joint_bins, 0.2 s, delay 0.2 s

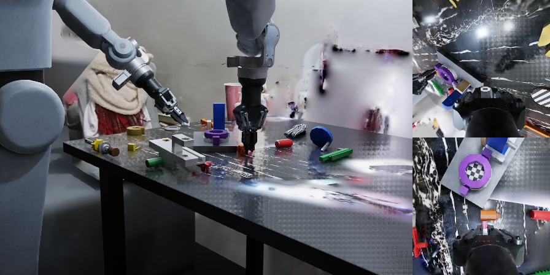R joints 14 59 -82 71 28 -40 -52, 525 -190 16, -1 3 -100, 99 -13 -2, 11. L joints -13 -39 95 -91 58 -7 -2, 533 105 46, 38 -60 -70, 28 80 -53, 23. Camera -278 -1018 304, 61 76 -22, 78 -62 0

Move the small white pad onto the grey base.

128 128 128 128 128 128 128 0 124 127 135 124 155 135 127 0
